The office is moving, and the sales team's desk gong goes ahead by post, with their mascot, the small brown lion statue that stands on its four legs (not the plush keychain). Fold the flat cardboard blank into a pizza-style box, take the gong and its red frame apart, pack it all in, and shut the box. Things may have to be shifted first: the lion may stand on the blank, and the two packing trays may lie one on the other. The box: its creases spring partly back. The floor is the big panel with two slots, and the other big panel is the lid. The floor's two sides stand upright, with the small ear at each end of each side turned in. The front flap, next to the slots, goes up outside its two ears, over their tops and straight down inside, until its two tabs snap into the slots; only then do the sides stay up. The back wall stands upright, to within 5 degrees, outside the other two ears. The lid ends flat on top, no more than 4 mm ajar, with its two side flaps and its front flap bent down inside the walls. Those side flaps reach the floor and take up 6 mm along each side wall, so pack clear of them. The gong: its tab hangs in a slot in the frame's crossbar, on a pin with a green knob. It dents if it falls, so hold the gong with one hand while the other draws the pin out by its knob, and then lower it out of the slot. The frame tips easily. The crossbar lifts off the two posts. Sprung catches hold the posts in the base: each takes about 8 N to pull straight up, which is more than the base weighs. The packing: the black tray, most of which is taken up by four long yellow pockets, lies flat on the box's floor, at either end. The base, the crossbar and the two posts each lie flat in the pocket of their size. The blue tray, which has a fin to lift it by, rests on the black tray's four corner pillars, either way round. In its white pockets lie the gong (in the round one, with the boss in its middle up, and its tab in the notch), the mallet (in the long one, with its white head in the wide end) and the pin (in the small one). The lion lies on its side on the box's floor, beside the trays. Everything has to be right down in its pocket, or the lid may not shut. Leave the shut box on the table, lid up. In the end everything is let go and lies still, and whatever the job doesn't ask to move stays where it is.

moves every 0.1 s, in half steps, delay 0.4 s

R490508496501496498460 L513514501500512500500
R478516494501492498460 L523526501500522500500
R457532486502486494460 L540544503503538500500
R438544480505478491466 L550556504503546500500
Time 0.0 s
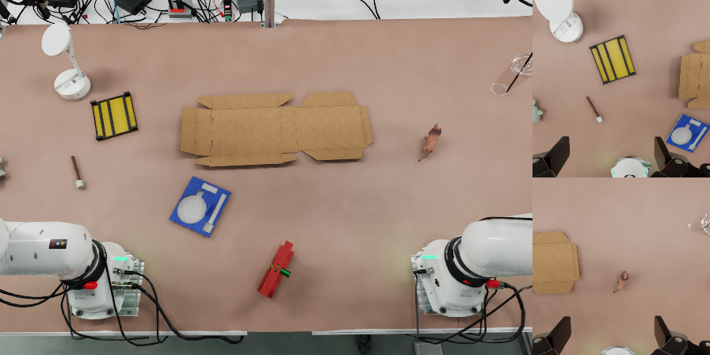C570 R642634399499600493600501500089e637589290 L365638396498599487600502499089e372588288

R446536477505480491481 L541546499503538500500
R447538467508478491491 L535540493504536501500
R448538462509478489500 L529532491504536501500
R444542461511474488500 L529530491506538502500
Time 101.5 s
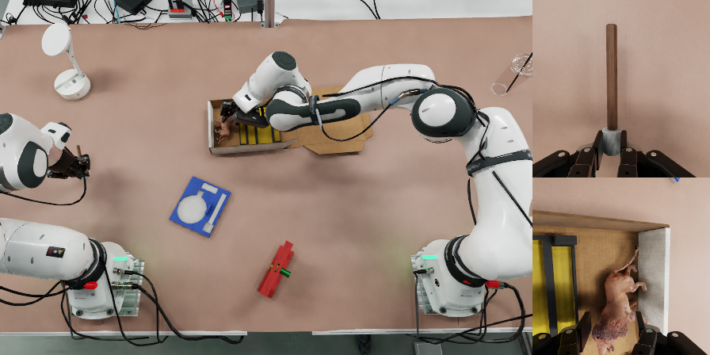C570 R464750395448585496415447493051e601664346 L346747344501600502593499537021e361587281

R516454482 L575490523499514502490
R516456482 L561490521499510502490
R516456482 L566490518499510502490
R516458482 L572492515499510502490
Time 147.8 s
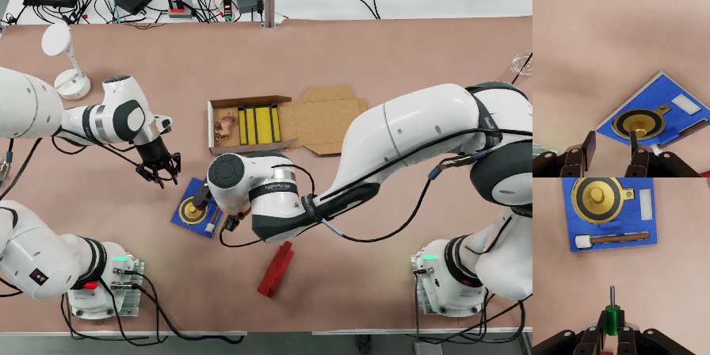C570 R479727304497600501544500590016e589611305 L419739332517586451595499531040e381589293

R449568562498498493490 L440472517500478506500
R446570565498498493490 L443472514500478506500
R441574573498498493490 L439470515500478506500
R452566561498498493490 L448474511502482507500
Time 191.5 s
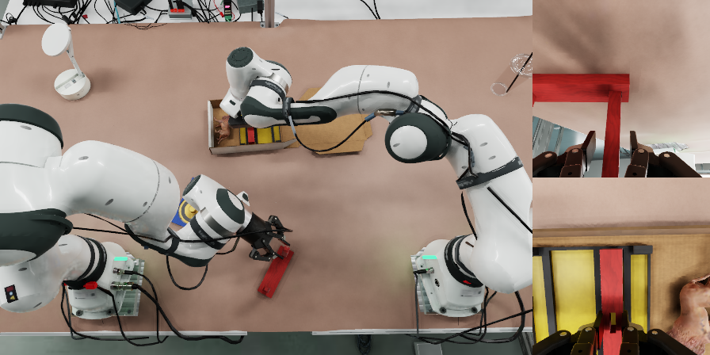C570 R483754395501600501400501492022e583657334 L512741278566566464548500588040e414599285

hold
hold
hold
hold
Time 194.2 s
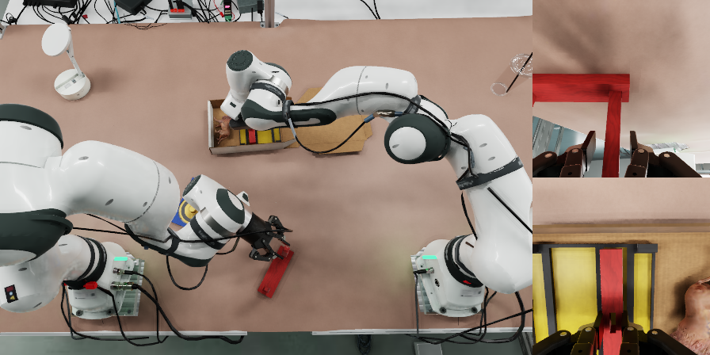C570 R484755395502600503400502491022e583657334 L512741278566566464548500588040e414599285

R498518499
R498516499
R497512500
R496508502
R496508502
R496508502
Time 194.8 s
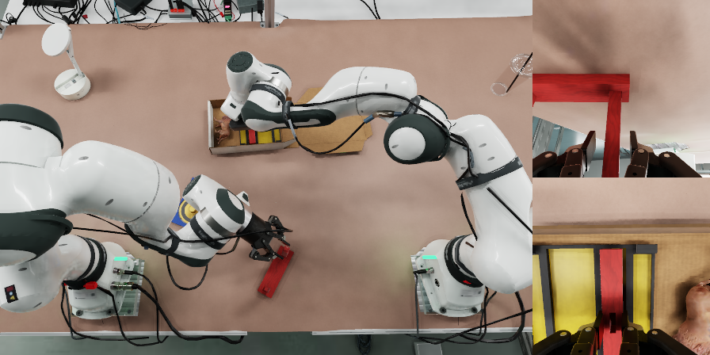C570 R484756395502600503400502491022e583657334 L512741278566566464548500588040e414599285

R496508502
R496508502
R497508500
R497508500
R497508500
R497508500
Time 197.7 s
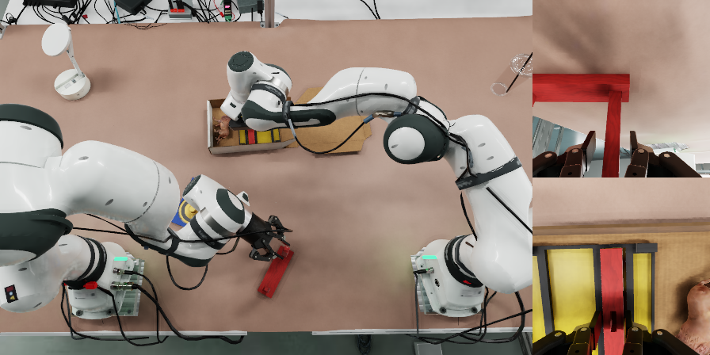C570 R483756395501600502400501493030e583658334 L512741278566566464548500588040e414599285

R558420434495496493500
R573426420495494493500
R579434413497494495500
R584438401497494495500
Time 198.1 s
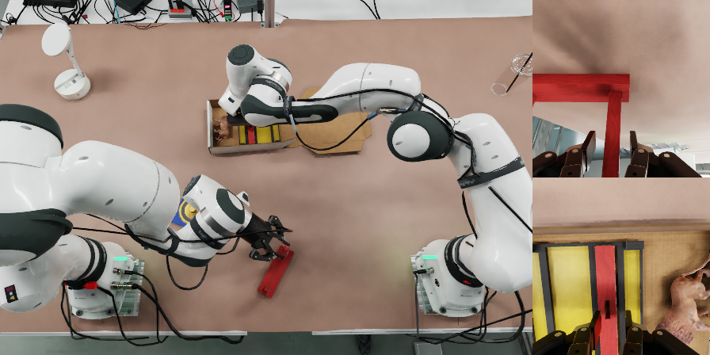C570 R481750395498600502400498493030e585654334 L512741278566566464548500588040e414599285

R579448415497494495500
R582458410498492493500
R583466405498490493500
R585472394498488493500
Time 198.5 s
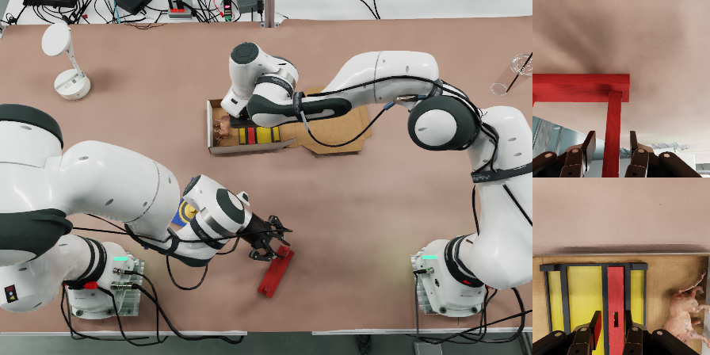C570 R484742387497600501400498491030e591643336 L512741278566566464548500588040e414599285

R579476410500490494500
R585476409501490493500
R587476409501490493500
R593478403501488493500
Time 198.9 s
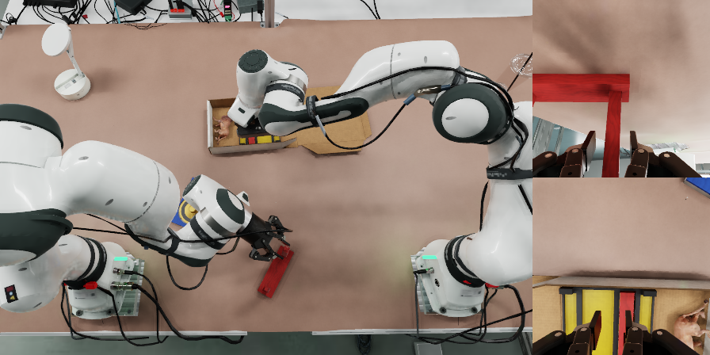C570 R490739377497600500401497486030e598633335 L512741278566566464548500588040e414599285

R587478419501492493500
R591480417502492491500
R592482416502492491500
R596482406502490491500
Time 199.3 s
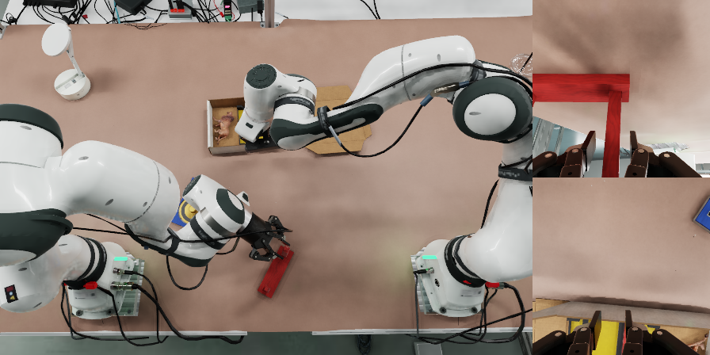C570 R494738365497600500402497480030e603626333 L512741278566566464548500588040e414599285

R588484423502492491500
R593484422502492491500
R595486421504492490500
R599488414502492491500
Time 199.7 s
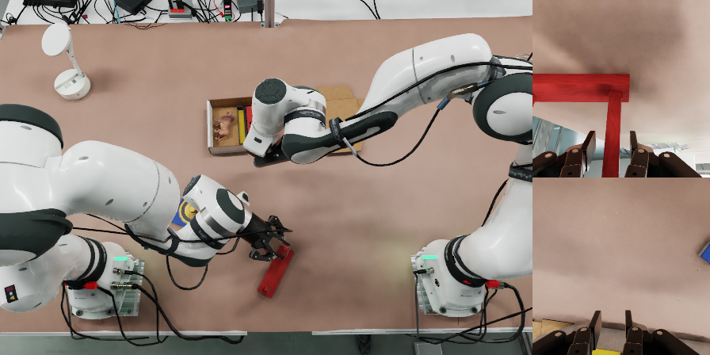C570 R499737354496600499404496473030e607619330 L512741278566566464548500588040e414599285

R593490430504494490500
R597492431506492490500
R599492430506492490500
R601494421506490490500
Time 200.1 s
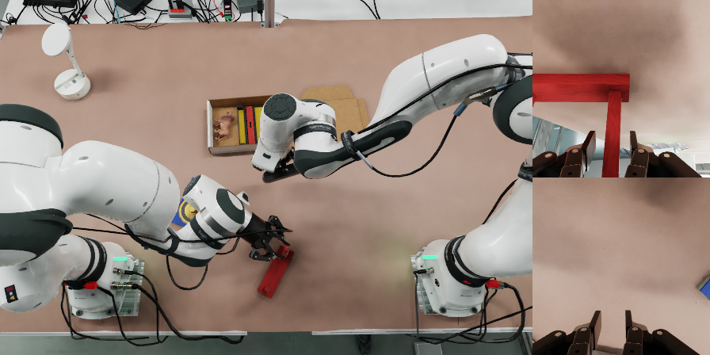C570 R503736342496600498406495467030e610613326 L512741278566566464548500588040e414599285

R597496438506492490500
R601498439508492488500
R602500441508490488500
R605502432508488488500
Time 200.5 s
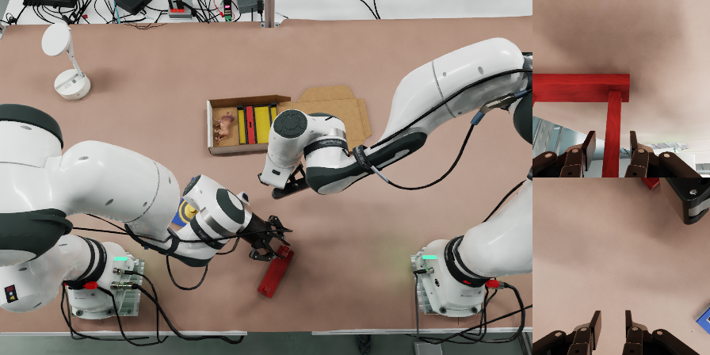C570 R508735330495600497408494462030e613608322 L512741278566566464548500588040e414599285

R599506451509490489500
R602510451511490488500
R604514451512490486500
R608516440512488486500
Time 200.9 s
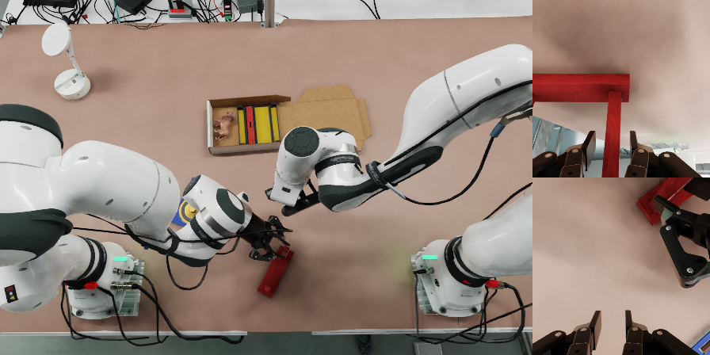C570 R513734318495600496410493457030e616603316 L512741278566566464548500588040e414599285

R599520459512492486500
R601526461513492485500
R602534459513492485500
R600536447510490485500
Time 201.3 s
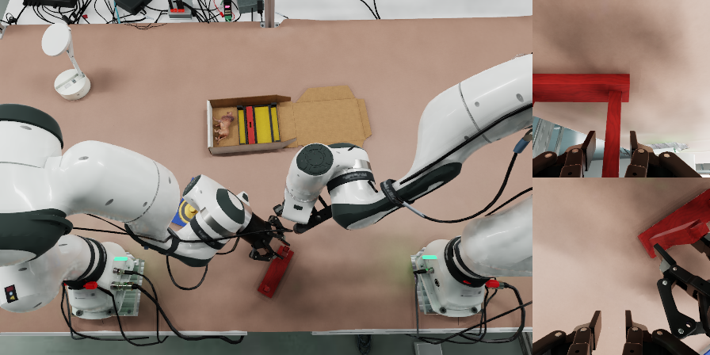C570 R518732306494600495413492451030e620598310 L512741278566566464548500588040e414599285

R591540463510494485500
R578542459514492491500
R565542450518488497500
R552542450526482507500
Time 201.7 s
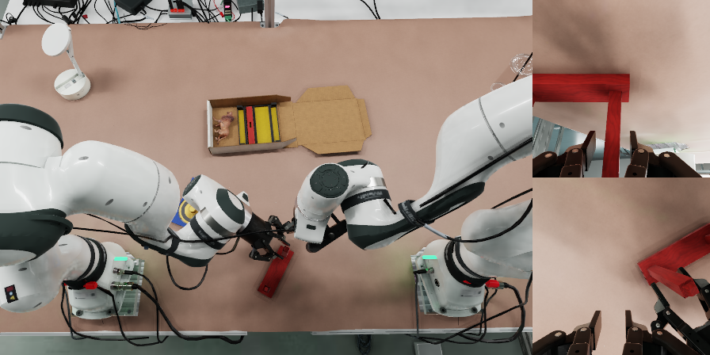C570 R523729295494600496417493445030e624595303 L512741278566566464548500588040e414599285

R546546450532480512500
R537550461537478516500
R532554472540480519500
R524560479541480517500
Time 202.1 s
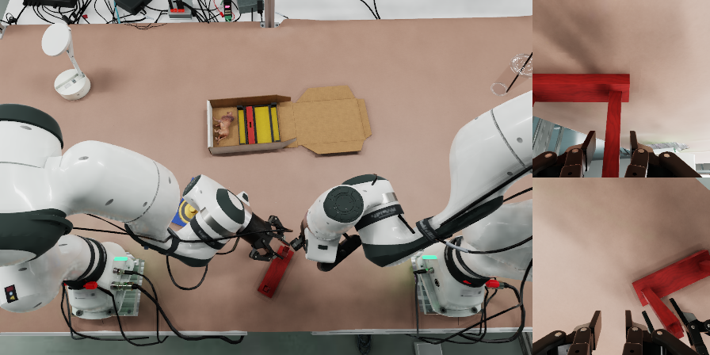C570 R526728285490600499422492438030e627593300 L512741278566566464548500588040e414599285

R517564480541480517500
R511568481542480516500
R505568483542480516500
R496566489542482518500
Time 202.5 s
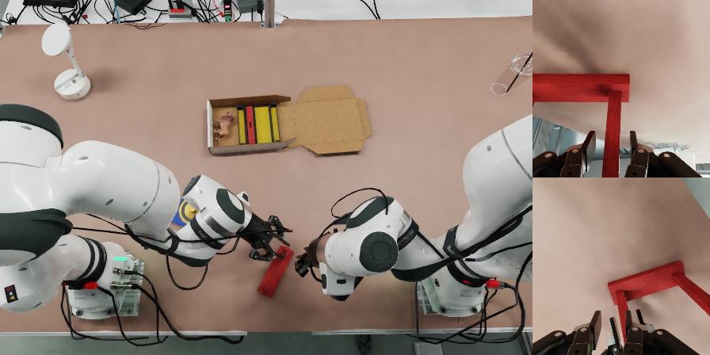C570 R523725274471595510433487427030e628591295 L512741278566566464548500588040e414599285

R488564492542482518500
R486576509536488510500
R489584522530496502500
R491590535524500497500
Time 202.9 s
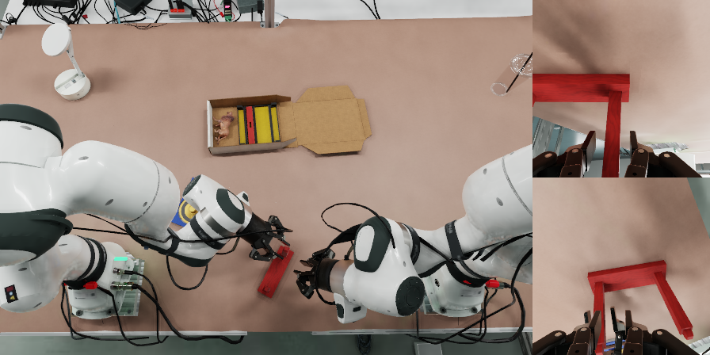C570 R520725265453586519445489417030e624590285 L512741278566566464548500588040e414599285

R500584543519504493500
R507584543516504490500
R514580544515506489500
R517576544513506488500
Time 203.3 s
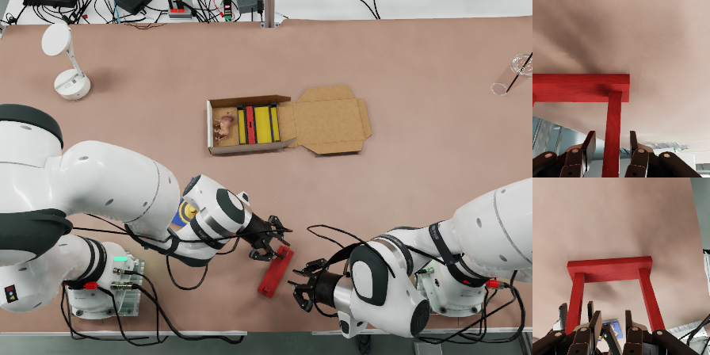C570 R515727260442578523454491412030e618590275 L512741278566566464548500588040e414599285

R519576546512506489500
R519574548512506489500
R520576550512506489500
R522574551511506488500
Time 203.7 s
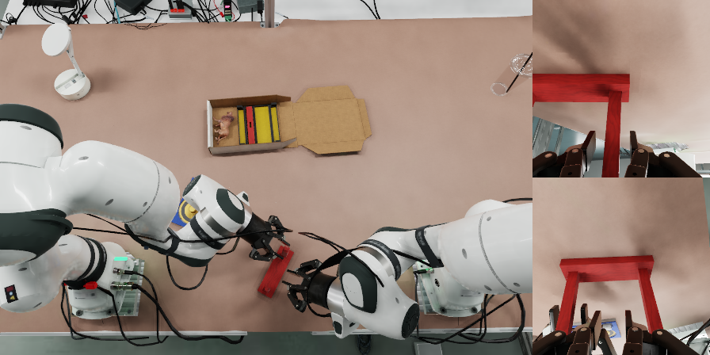C570 R511731260440576525454493411030e613591267 L512741278566566464548500588040e414599285

R525568551511508488500
R527564551512508486500
R529560552512508486500
R530558550511508488500
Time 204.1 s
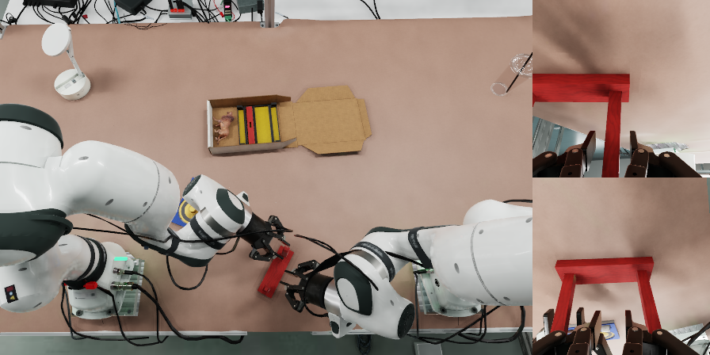C570 R510734260440576525455493411030e610592263 L512741278566566464548500588040e414599285

R532558549511508488500
R530554548511508488500
R525546538509506489500
R520534526507504492500
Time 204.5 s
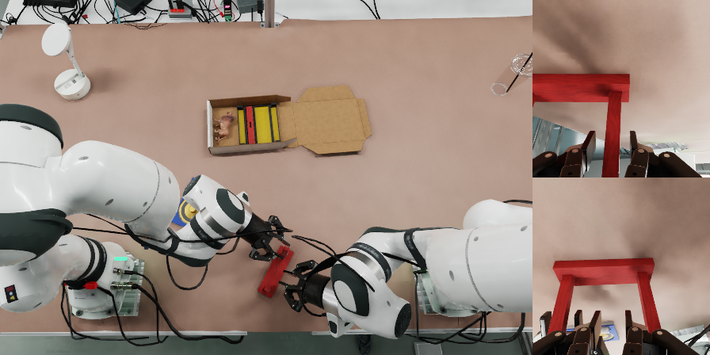C570 R509735260440576525455494411030e608593260 L512741278566566464548500588040e414599285

R512520516504502495500
R505508507
hold
R497492497
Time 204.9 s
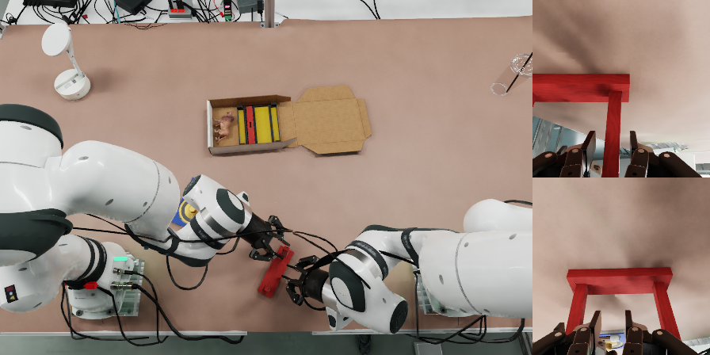C570 R512740265444577529453498412030e606595258 L512741278566566464548500588040e414599285

R497492497
R498494496
R500494497
R501496496
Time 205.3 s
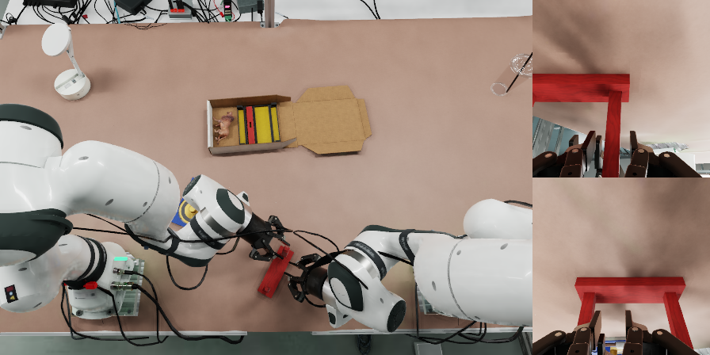C570 R514743267445578530452501412030e604596255 L512741278566566464548500588040e414599285

R503496497
R503496497
R503496497
R503496497
R495504503500500500470
R486512507500502500470
R478520513500502500470
R471530517500502500485
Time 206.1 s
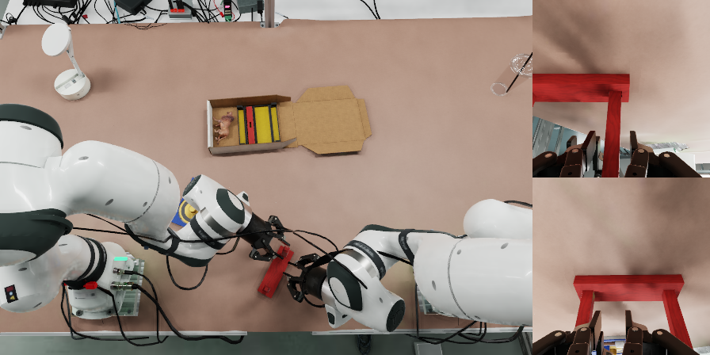C570 R513742266445578530452500412030e604596255 L512741278566566464548500588040e414599285

R466540524
R464548527
R465554525
R465554522
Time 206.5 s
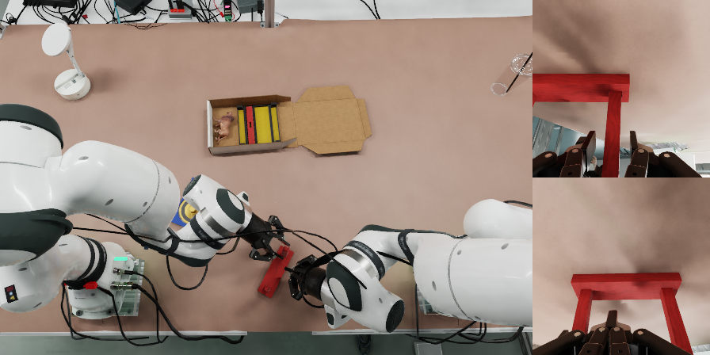C570 R512742266445578530451499413000e603596255 L512741278566566464548500588040e414599285

R476550516
R482546511
R489540506
R493536505
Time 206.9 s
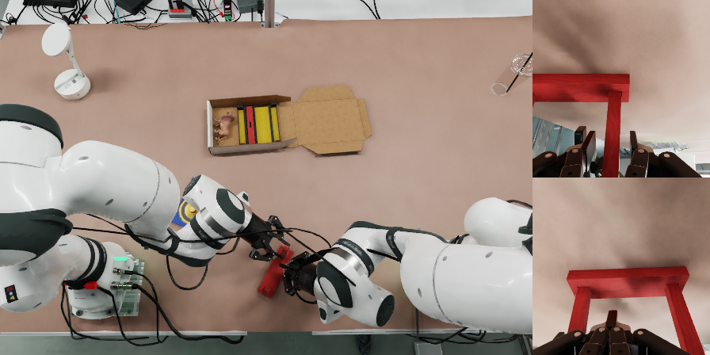C570 R508745269445578530450498413000e599599252 L512741278566566464548500588040e414599285

R495534503
R493534505
R495534506
R493534508
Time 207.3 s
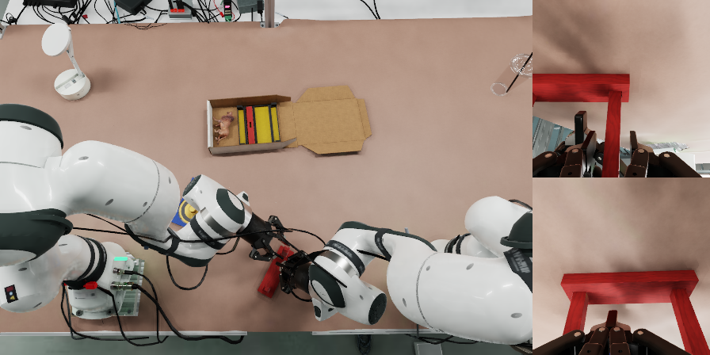C570 R506748270445577531450499413000e595602249 L512741278566566464548500588040e414599285

R493534508
R493534508
R492534506
R492534506
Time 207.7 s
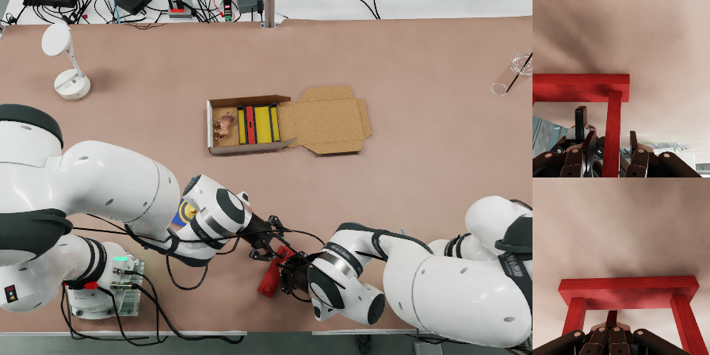C570 R506750270445578531450499413000e594604249 L512741278566566464548500588040e414599285

R492532506
R492528506
R492524506
R492522506
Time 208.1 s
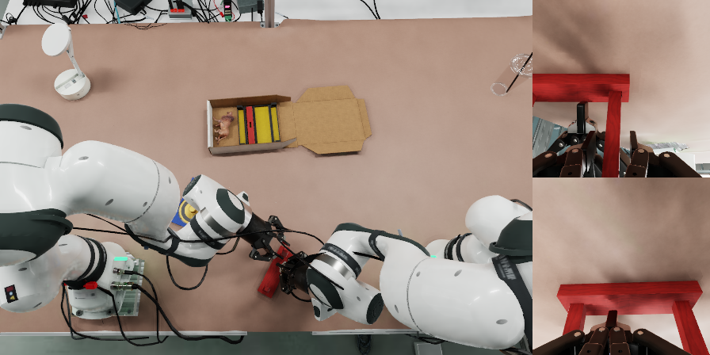C570 R506752270445578530450499413000e593605248 L512741278566566464548500588040e414599285

R493520508
R493520508
R493518508
R493514508
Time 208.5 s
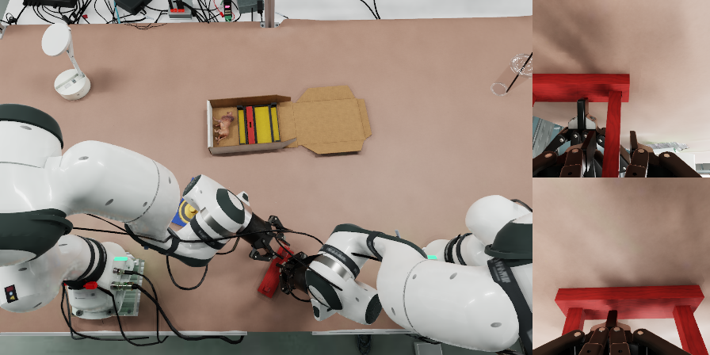C570 R506753270446578531450499413000e592606247 L512741278566566464548500588040e414599285

R498512506
R500512503
R502512504
R502512504
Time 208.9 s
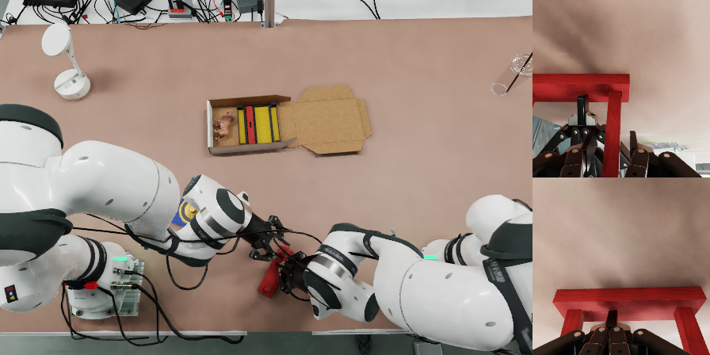C570 R505754270445578530451499413000e591606247 L512741278566566464548500588040e414599285

R502512504
R502512504
R502512504
R502512504
R502512504
R502512504
R502514504 L500500500500498500460
R502516504 L500500500500498500460
R502518504 L500500500500498500461
R503520503 L501500498500498500475
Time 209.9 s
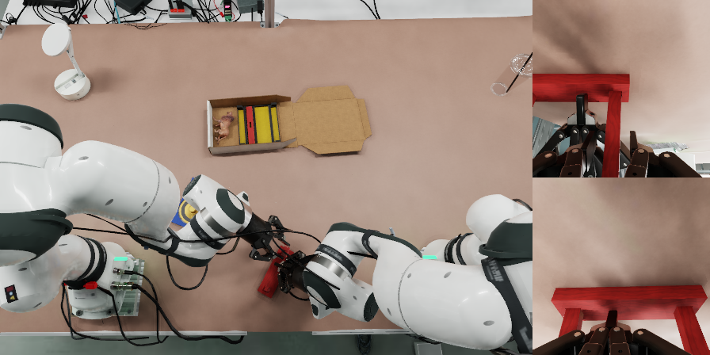C570 R505754270445578530452499413000e590606248 L512741278566566464548500588040e414599285

R503522503 L501500498500498500485
R503522503 L501500498500498500485
R503524503 L501496498500500500485
R503524503 L501490498
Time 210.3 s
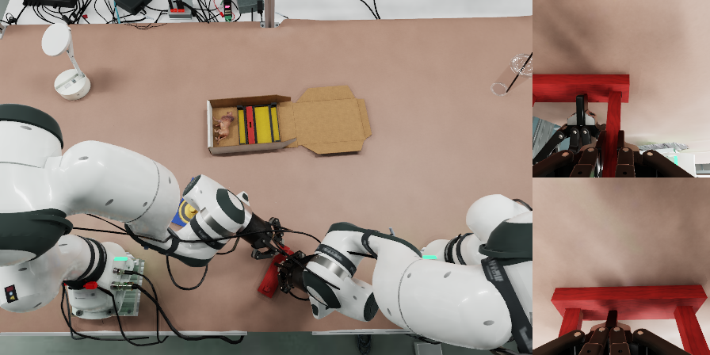C570 R505754270445578529452499412000e590606248 L512741278566566464548500588016e414599285

R503524503 L501486498
R505526504 L500480500
R505526504 L500480500
R505526504 L500480500
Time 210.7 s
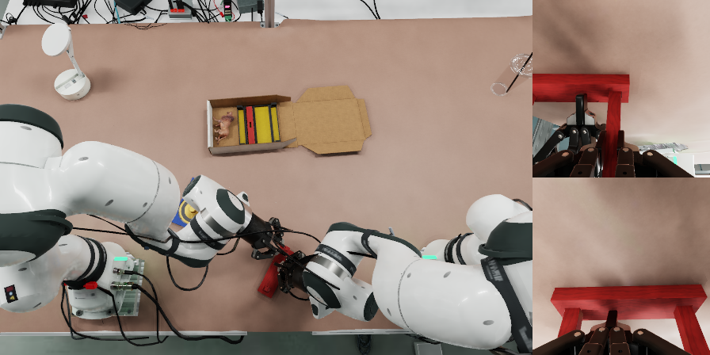C570 R505754270444578529452499412000e590606248 L512741278566566464547500588016e414599284

R506526502 L500480500
R506526502 L500480500
R506526502 L500480500
R506526502 L498480499
R506526502 L501480498
R507526501 L501480498
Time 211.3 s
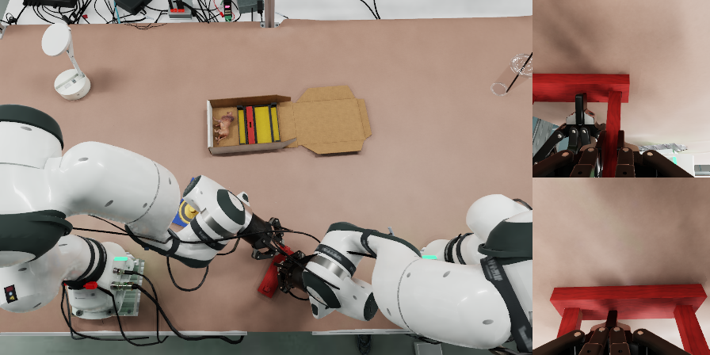C570 R505754270444578529452498412000e590606248 L512741278566566465547500588016e414599284

R509526502 L503482497
R509526502 L503484497
R509526502 L503488497
R509526502 L501492498
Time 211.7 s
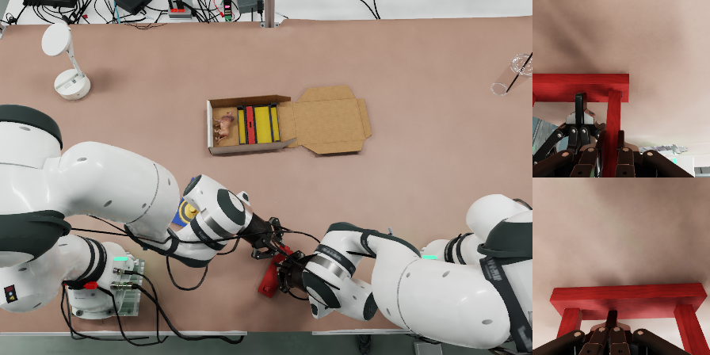C570 R504754271444577529452498412000e590606248 L512741278565567465547501588016e414599284

R509526502
R509526502 L493514499
R509526502 L486530498
R509526502 L486534498
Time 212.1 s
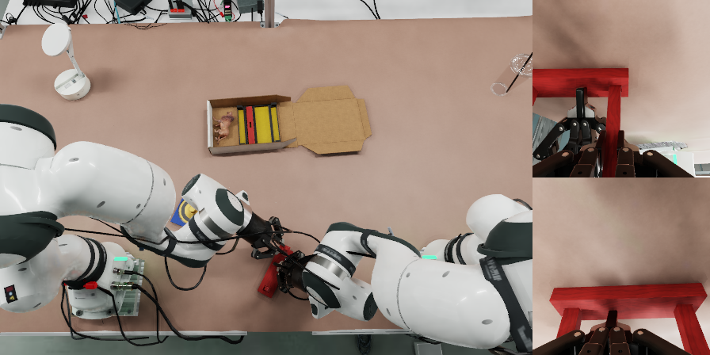C570 R504754271444577529452498412000e590606248 L512738278566566465548499588016e412598284

R509526502 L490530499
R509526502 L499524502
R509526502 L504516501
R509526502 L507508501
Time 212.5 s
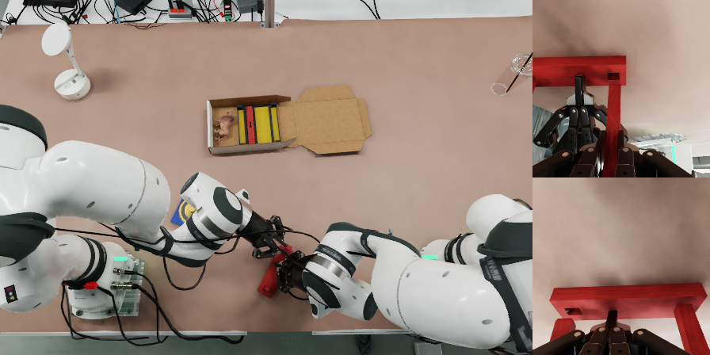C570 R504754271444577529452498412000e590606248 L513735278567565464548499588016e411597283

R509526502 L509504502
R509526502 L509504502
R509526502 L506504502
R509526502 L503504503
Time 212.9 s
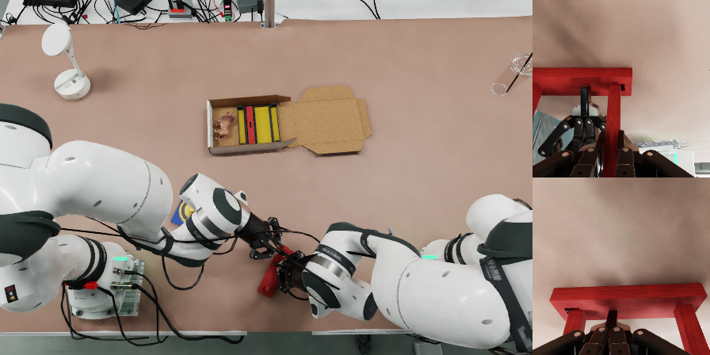C570 R504754271444577529452498412000e590606248 L511738278566566464547501588016e412597284

R509526502 L500504503
R509526502 L500504503
R507512501 L500492503
R504498501 L500480503
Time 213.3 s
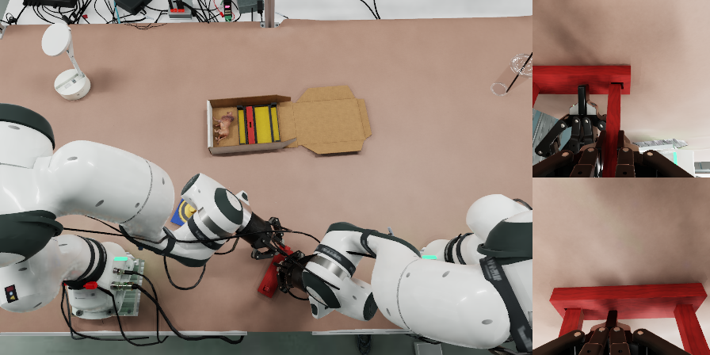C570 R504754271444577529452498412000e590606248 L512738278566566464547501588016e412598284

R503484500 L489466509
R501470498 L477450514
R501470498 L456432523
R502472494 L441412528
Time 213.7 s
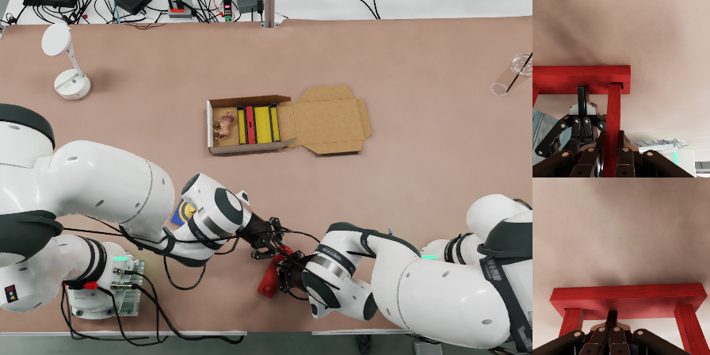C570 R504754271444577529452498412000e590606248 L512738278566566464548500588016e412598284

R504478493 L432416544502500507490
R505482491 L431424554505506515490
R507482492 L437440569510512522490
R507482492 L444456582514514526490
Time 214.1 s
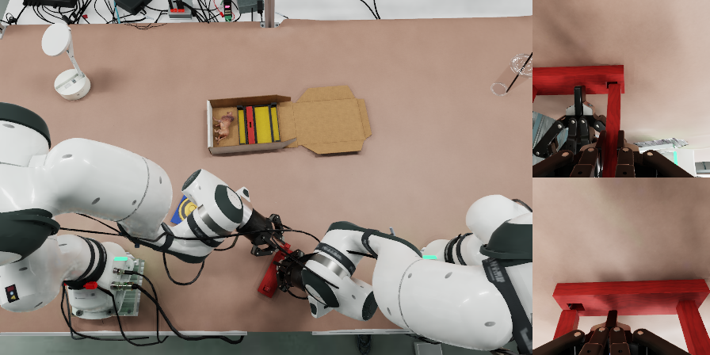C570 R504753271445577531451500413000e591606247 L511736281565567464549499587016e410597284

R505482494 L455470570513512522490
R500484484 L458476569514512523490
R496486478 L464478569514514526490
R496490478 L471476557511512521490
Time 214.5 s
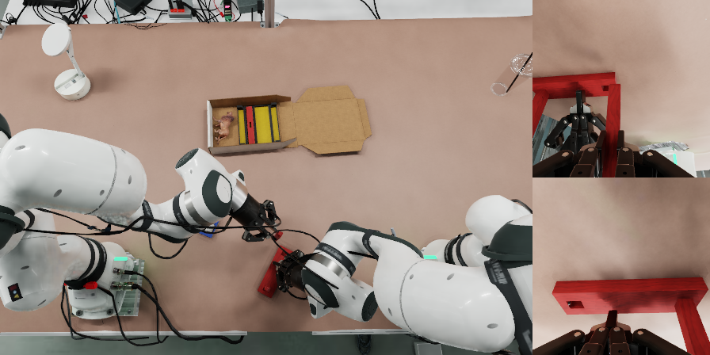C570 R504752271445578531451500413000e591606247 L505729290556574463556499583016e402592283

R491490474 L473474564513512522490
R490492472 L469476569514514523490
R489494477 L470480559513512522490
R492496485 L472480566514512523490
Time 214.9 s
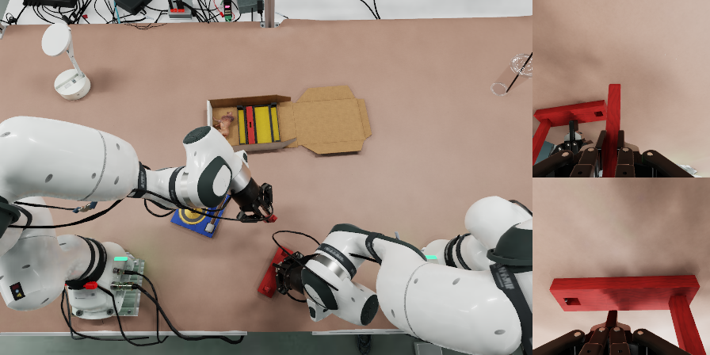C570 R503751269446578531451500413000e592606245 L500729302542584467564498577016e399592284

R497500495 L469484571519514524490
L473488561516512522490
R499502504 L473488567517512523490
R499504504 L472492574519514524490
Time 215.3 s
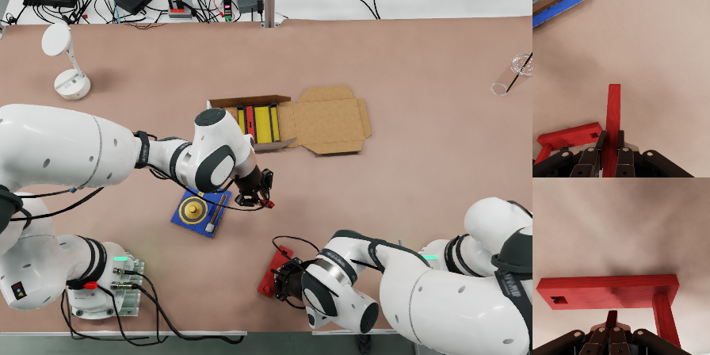C570 R502750265445578530451500413000e593606244 L497727313530591473571497570016e398592286

R499504504 L473492564516510522490
R500504503 L475490571518512521490
R500504503 L471492578523514523490
R500504503 L473490567520510520490
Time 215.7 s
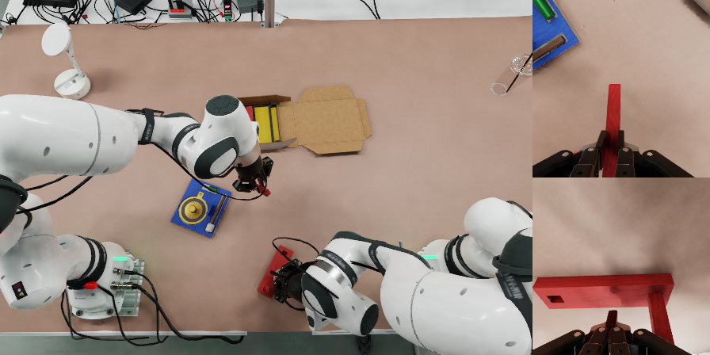C570 R502750264445578530451500413000e594606244 L493726324518597482578497563016e399592288

R495504493 L474490573523510520490
R490502484 L471488578527512521490
R489502482 L473488567524510518490
R491506486 L472492571524512518490
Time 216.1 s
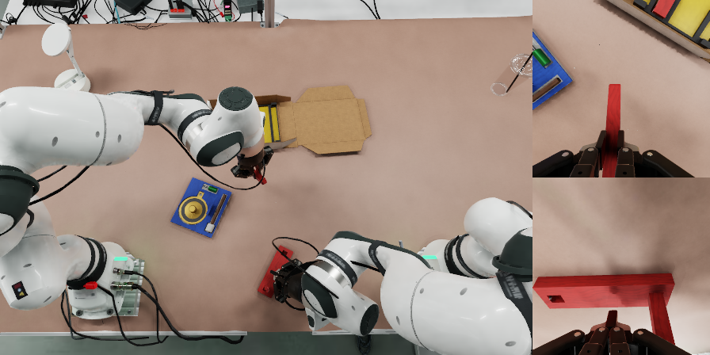C570 R502750264445578530451500413000e594606244 L491726336508599492584498554016e401593290

R494512492 L470498577527514518490
R495514496 L470498567525510517490
R497516497 L472504571527510515490
R497518495 L475506577531512514490
